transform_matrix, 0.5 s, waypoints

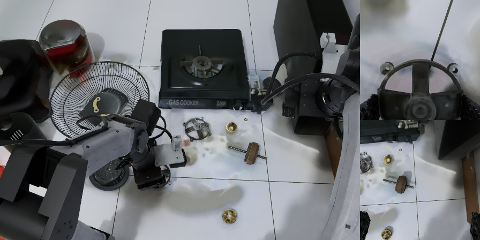R 279 -222 307, 48 0 -88, -1 -100 -1, 94. L 233 88 20, 8 -23 -97, -94 -35 0, 71. Camera -96 -17 779, 55 7 -83, 12 -99 0
right matrix: 0.878 -0.007 0.478 0.279 -0.009 -1.000 0.002 -0.222 0.478 -0.006 -0.878 0.307; gripper: 0.094
left matrix: 0.343 -0.936 0.083 0.233 -0.908 -0.353 -0.227 0.088 0.242 0.002 -0.970 0.020; gripper: 0.071

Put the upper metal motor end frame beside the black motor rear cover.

right matrix: 0.878 -0.006 0.478 0.279 -0.008 -1.000 0.002 -0.222 0.478 -0.006 -0.878 0.307
left matrix: 0.334 -0.939 0.084 0.232 -0.908 -0.344 -0.240 0.086 0.255 0.004 -0.967 0.020; gripper: 0.030
